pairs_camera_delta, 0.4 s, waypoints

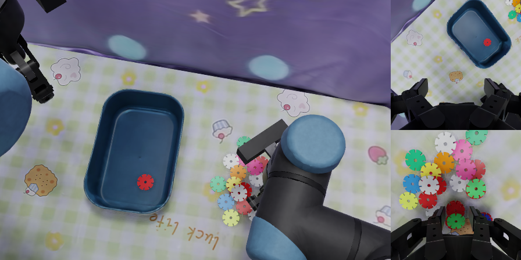R 147 122 774, 0 37 93, 82 -53 21, 37. L -230 -78 560, -1 38 93, 63 72 -29, 85. Camera 802, 0 -37 -93

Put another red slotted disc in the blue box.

R: position x=-2 y=+7 z=+14 rotation rx=-0.1 ry=+0.0 rz=-0.1 grip=-1
